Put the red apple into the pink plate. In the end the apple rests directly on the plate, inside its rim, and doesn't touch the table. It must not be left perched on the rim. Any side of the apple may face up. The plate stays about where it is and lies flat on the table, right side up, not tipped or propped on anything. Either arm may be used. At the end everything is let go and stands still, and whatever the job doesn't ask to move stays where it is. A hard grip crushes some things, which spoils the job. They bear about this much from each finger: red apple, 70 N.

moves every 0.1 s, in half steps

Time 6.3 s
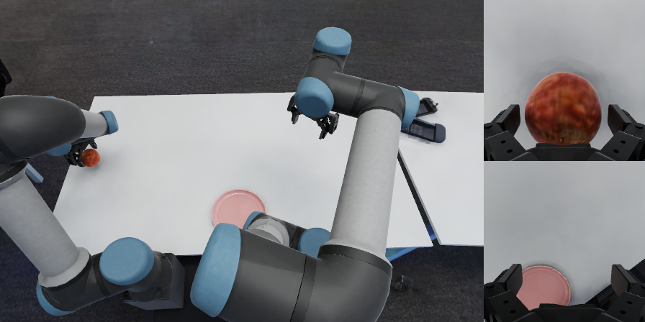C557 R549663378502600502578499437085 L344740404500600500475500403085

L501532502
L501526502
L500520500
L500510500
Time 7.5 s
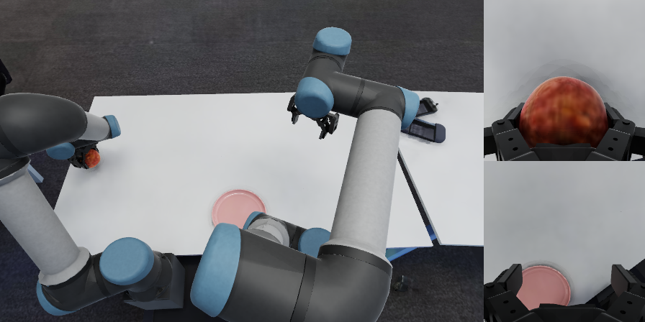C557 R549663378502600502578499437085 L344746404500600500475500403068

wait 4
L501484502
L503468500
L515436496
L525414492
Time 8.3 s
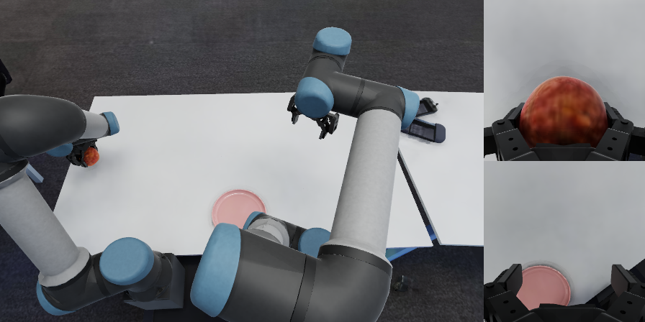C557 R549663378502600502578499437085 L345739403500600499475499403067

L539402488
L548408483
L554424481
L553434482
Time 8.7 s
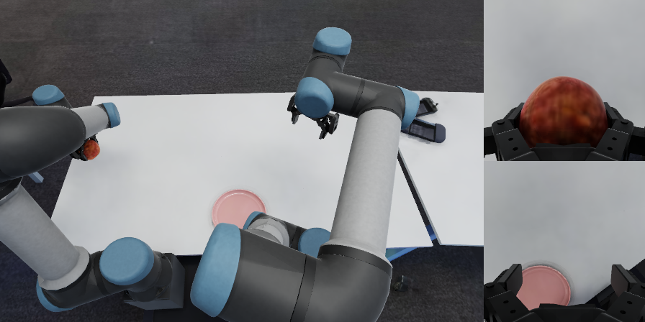C557 R549663378502600502578499437085 L354724400500600499475499403067

L532460489
L513480494
L500496500
hold
L500496500
L500496500
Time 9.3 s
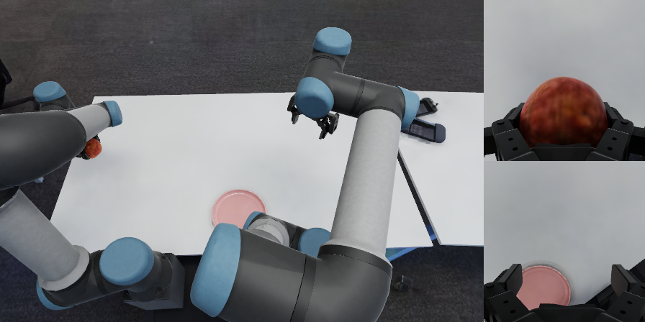C557 R549663378502600502578499437085 L357721399500600499475499403067

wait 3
L508500504
L531502513
L570506525
L611510533
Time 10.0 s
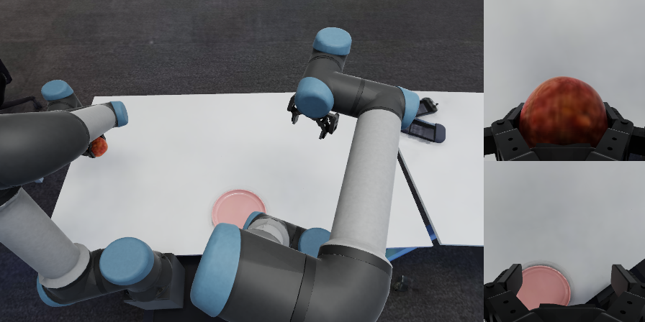C557 R549663378502600502578499437085 L365722402500600499475499403067

L647514537
L677518535
L702520525
L721522510
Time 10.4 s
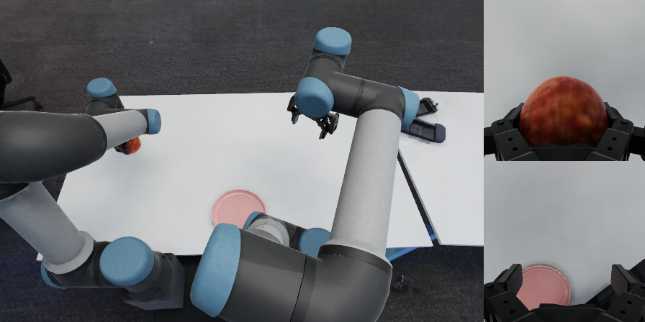C557 R549663378502600502578499437085 L397725408499600499475499403067

L734522488
L738524467
L734524441
L724524419
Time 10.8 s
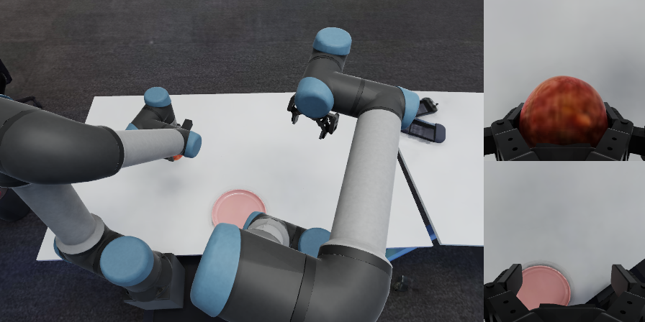C557 R549663378502600502578499437085 L439729401499600500475499403067

L710524399
L690524384
L668522374
L644520370
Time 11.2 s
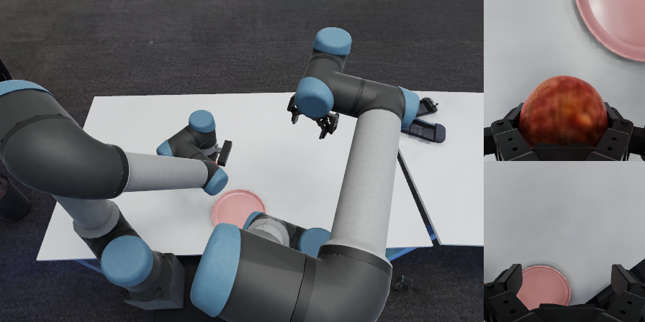C557 R549663378502600502578499437085 L473734380499600500475499403067

L619520373
L595518380
L573514393
L554510411
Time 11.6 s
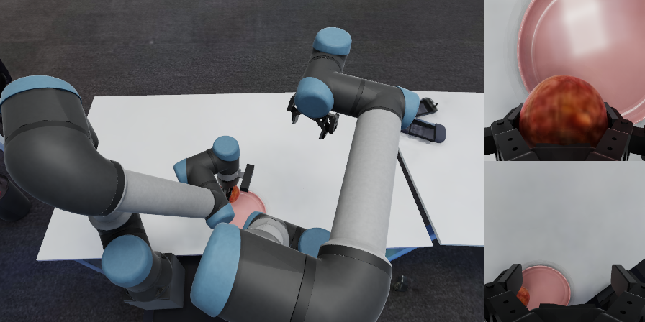C557 R549663378502600502578499437085 L490737359499600500475500403067

L536508434
L521506459
L509502482
L503500495
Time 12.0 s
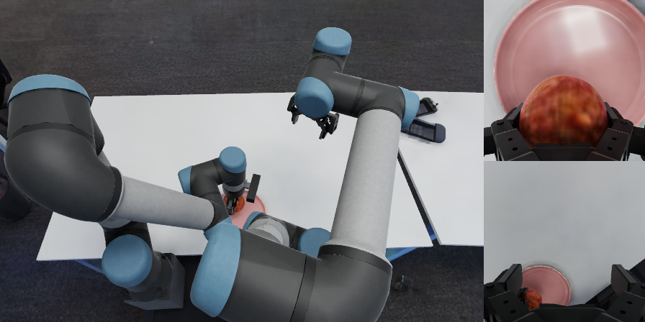C557 R549663378502600502578499437085 L493737352499600500475500403067

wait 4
L500506500
L500510500
L500514500
L500512500
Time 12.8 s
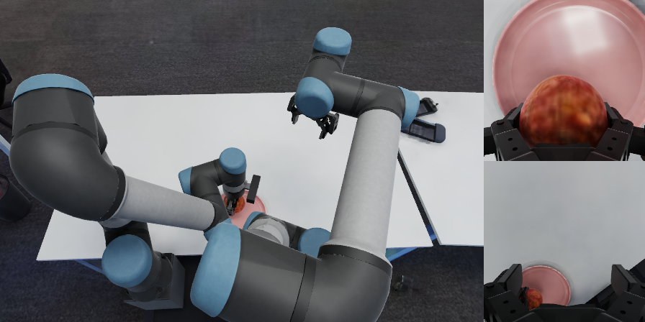C557 R549663378502600502578499437085 L493739352500600500475500403067

L500512500
L499510498
L497510500
L497508500
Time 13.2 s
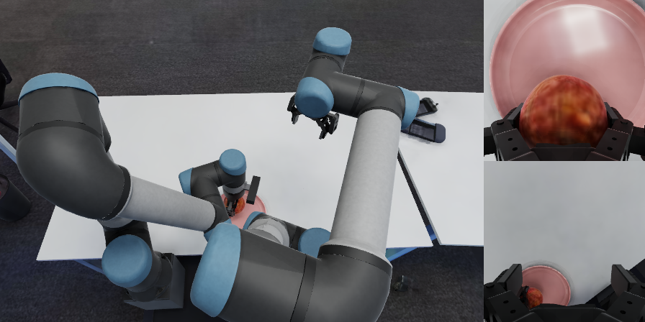C557 R549663378502600502578499437085 L493740352500600500475500403067

L498510501
L500508500
L500508500
L499506498
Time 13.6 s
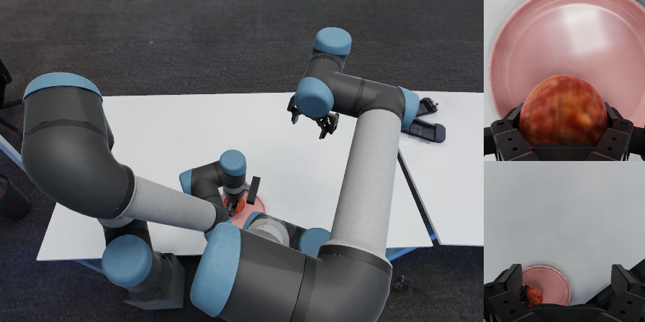C557 R549663378502600502578499437085 L494741352500600500475500403067

L497508500
L497508500
L498508501
L500508500
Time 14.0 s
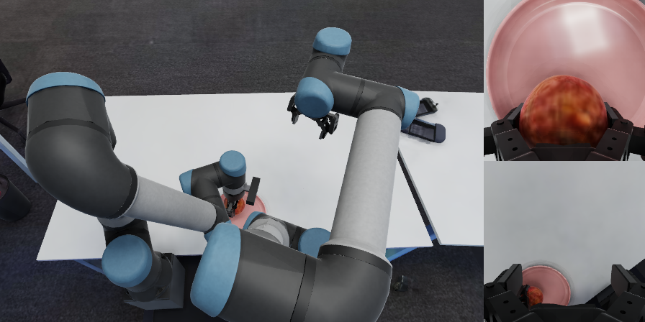C557 R549663378502600502578499437085 L493742352500600500475500403067

L500508500
L500508500
L497508500
L497506500
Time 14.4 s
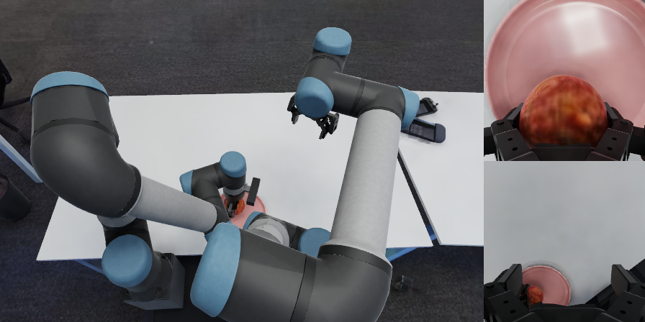C557 R549663378502600502578499437085 L493743352500600500475500403067

L497504500
hold
hold
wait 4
L501500502500500500518
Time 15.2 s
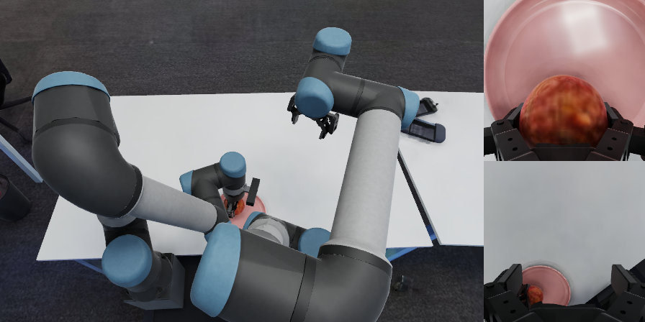C557 R549663378502600502578499437085 L493743352499600500475500403067

L501500502500500500518
L500500500500500500518
L500500500502500499513
hold
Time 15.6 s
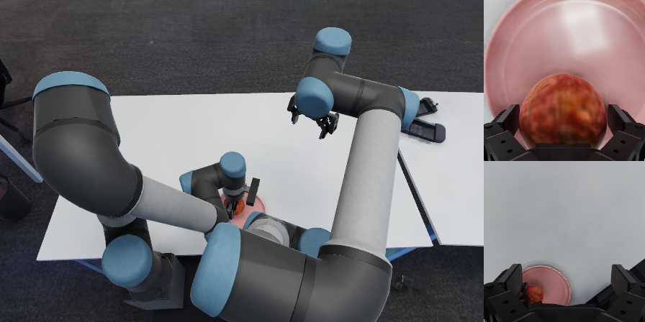C557 R549663378502600502578499437085 L493744352500600500475500403085

L500498500
L500480500
L500464500
L503432500
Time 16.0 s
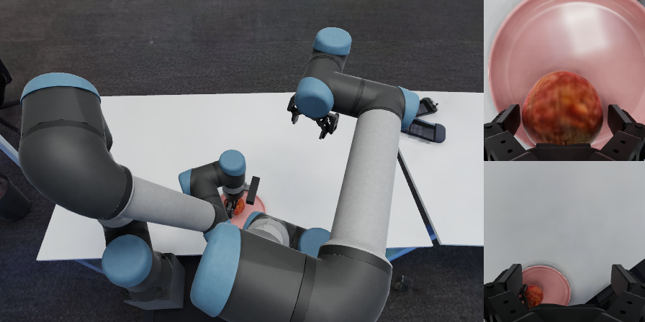C557 R549663378502600502578499437085 L493740352500600500475500403085

L503412500
L503388500
L501384502
L501396502
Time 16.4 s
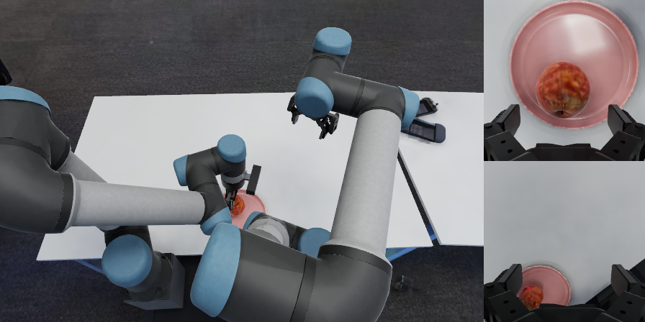C557 R549663378502600502578499437085 L493723352500600500475500403085

L503412500
L503450500
L503478500
hold
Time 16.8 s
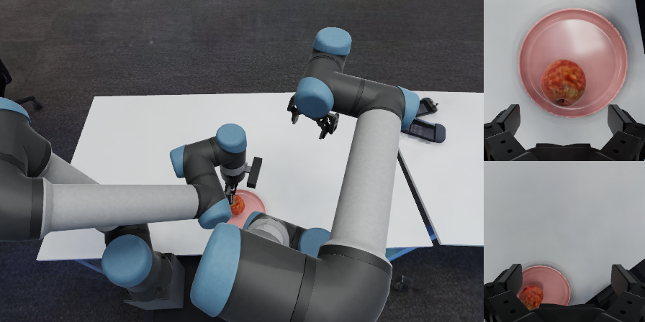C557 R549663378502600502578499437085 L493712352500600500475500403085

hold
hold
hold
hold
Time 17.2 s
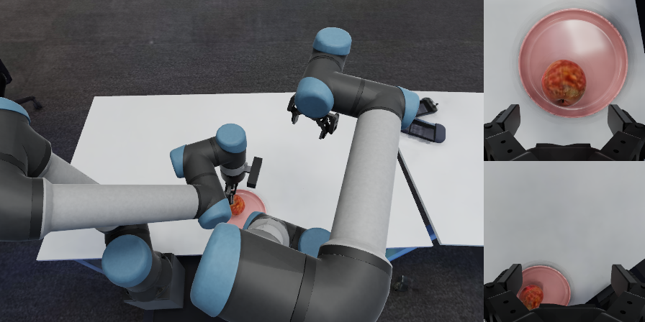C557 R549663378502600502578499437085 L493712352500600500475500403085

hold
hold
hold
hold
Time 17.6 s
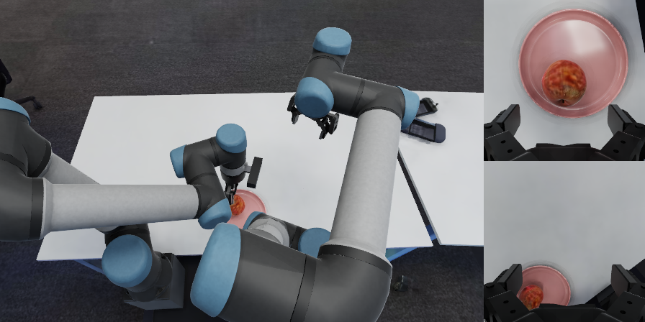C557 R549663378502600502578499437085 L493712352500600500475500403085

hold
hold
hold
hold
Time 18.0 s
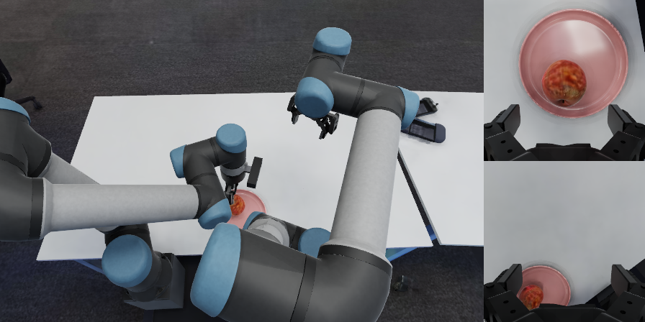C557 R549663378502600502578499437085 L493712352500600500475500403085

done
